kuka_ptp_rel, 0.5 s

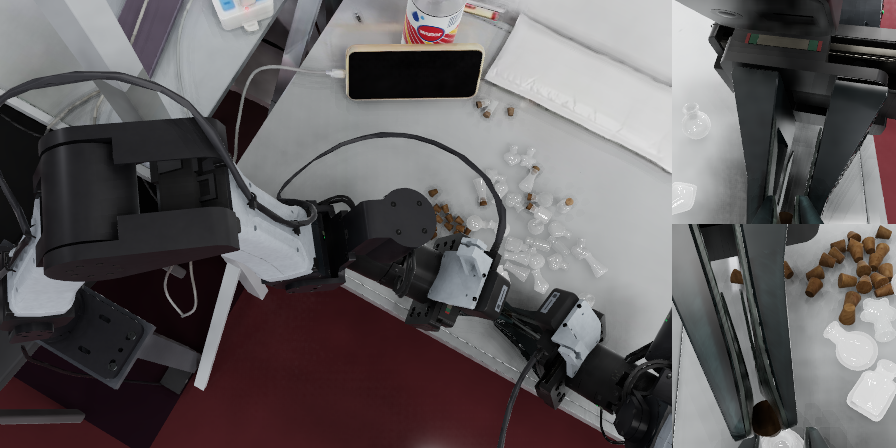R joints 5 100 24 12 -61 -60, 239 -144 18, 14 89 -44, 99 -17 -1, 16. L joints -52 121 48 52 29 11, 236 -127 52, 12 -94 -31, -99 -12 -1, 7. Camera 58 -22 795, 23 13 -96, 49 -87 0

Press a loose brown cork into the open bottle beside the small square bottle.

R: GRIP(10.4)
L: PTP_REL {A1 0.02, A2 -0.14, A3 -0.09, A4 0.63, A5 0.15, A6 -0.31}
L: GRIP(2.2)
